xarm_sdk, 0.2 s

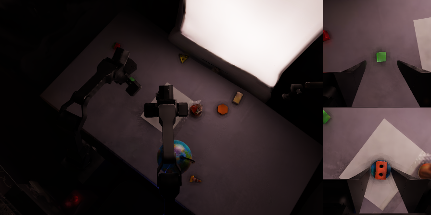R 414 120 30, 24 21 -95, 67 -74 0, 50. L 403 338 59, 32 -4 -95, -11 -99 0, 75. Camera 118 -104 1297, 22 18 -96, 65 -76 0
right.set_servo_cartesian([413.6, 120.4, 29.8, 179.8, -19.0, 41.9])
right.set_gripper_position(497)
left.set_servo_cartesian([402.7, 337.5, 59.0, 179.8, -18.5, -6.3])
left.set_gripper_position(738)

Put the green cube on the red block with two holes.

right.set_servo_cartesian([413.8, 120.5, 41.5, 179.8, -19.0, 41.9])
right.set_gripper_position(494)
left.set_servo_cartesian([402.8, 337.6, 59.3, 179.8, -18.6, -6.3])
left.set_gripper_position(740)
